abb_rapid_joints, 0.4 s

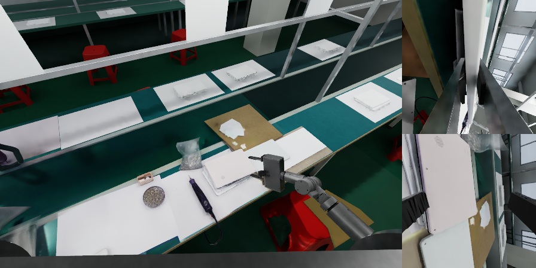R joints 101 -58 -109 -80 -123 -32 72, 592 -302 148, 59 62 -51, 56 14 82, 96. L joints 134 100 -73 -50 -42 -76 -71, 40 479 68, 91 18 -38, 34 22 91, 10. Torso joints 252. Base. Camera 60 -2 1017, 66 -3 -75, -2 -100 2
T_ROB_R: MoveAbsJ [101.4,-58.1,-109.1,-79.9,-122.5,-31.9,72.1], vmax, fine, tool0;
T_ROB_R: g_MoveTo 95.7;
T_ROB_L: MoveAbsJ [134.4,100.3,-72.9,-49.7,-41.9,-75.6,-70.5], vmax, fine, tool0;
T_ROB_L: g_MoveTo 9.7;
Set_torso [252.1];
Set_base [0.0,0.0,0.0];

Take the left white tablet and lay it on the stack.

T_ROB_R: g_MoveTo 96.0;
T_ROB_L: MoveAbsJ [135.7,100.3,-72.9,-51.8,-41.5,-75.5,-69.6], vmax, fine, tool0;
T_ROB_L: g_MoveTo 0.0;
